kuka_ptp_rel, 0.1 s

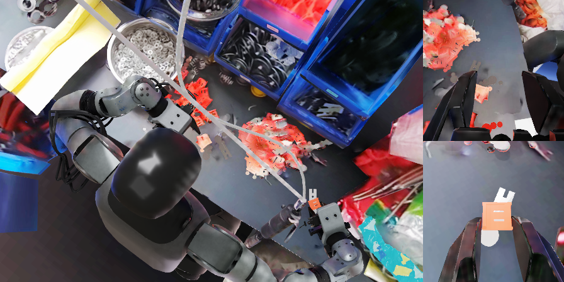R joints -15 -55 11 49 27 -30 72, 214 -292 25, 40 62 -68, 84 -55 -1, 25. L joints -20 54 -5 -52 -23 55 -70, 153 46 149, -7 -78 -62, -100 8 1, 42. Camera 34 -104 1324, 12 9 -99, 60 -80 0

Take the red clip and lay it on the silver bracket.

R: PTP_REL {A1 -0.85, A2 0.70, A3 0.15, A4 1.56, A5 -0.51, A6 -0.73, A7 0.26}
R: GRIP(17.5)
L: GRIP(42.2)
